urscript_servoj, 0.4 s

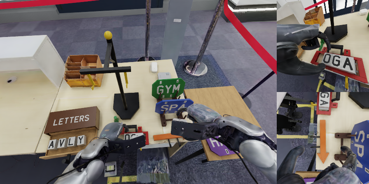R joints -27 -38 38 -103 16 27 22, 395 -198 170, 0 32 -95, 100 6 2, 76, tips 72 59 133, 64 161 132, 38 110 68, 21 117 74, -1 120 70. L joints -20 -4 -38 -70 -50 -14 20, 391 32 50, 1 -38 -93, -100 -1 -1, 47, tips 54 -91 137, 45 -156 139, 17 -115 74, -1 -124 83, -22 -128 77. Camera 227 -36 638, 58 0 -82, -4 -100 -3
servoj([-0.4629, -0.6614, 0.6647, -1.8036, 0.2738, 0.4795, 0.3757]) # right
rq_move(67) # right
set_thumb([0.072, 0.059, 0.133]) # right
set_index([0.064, 0.161, 0.132]) # right
set_middle([0.038, 0.110, 0.068]) # right
set_ring([0.021, 0.117, 0.074]) # right
set_little([-0.001, 0.120, 0.070]) # right
servoj([-0.3416, -0.0641, -0.6658, -1.2183, -0.8807, -0.2413, 0.3434]) # left
rq_move(141) # left
set_thumb([0.054, -0.091, 0.137]) # left
set_index([0.045, -0.156, 0.139]) # left
set_middle([0.017, -0.115, 0.074]) # left
set_ring([-0.001, -0.124, 0.083]) # left
set_little([-0.022, -0.128, 0.077]) # left

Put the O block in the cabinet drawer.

rq_move(63) # right
set_thumb([0.072, 0.060, 0.133]) # right
set_index([0.064, 0.162, 0.132]) # right
servoj([-0.3530, -0.0780, -0.6727, -1.1164, -0.8918, -0.1750, 0.2962]) # left
rq_move(138) # left
set_thumb([0.054, -0.092, 0.137]) # left
